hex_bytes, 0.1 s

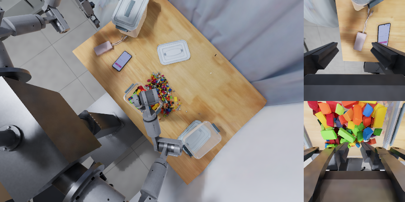R -62 950 81, 0 100 0, 72 1 -69, 30. L -365 840 619, -3 100 3, 68 4 -74, 74. Camera 1100, 1 99 13, 100 -1 0

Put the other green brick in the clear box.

90F8687E88077F8871906800800800800800800000
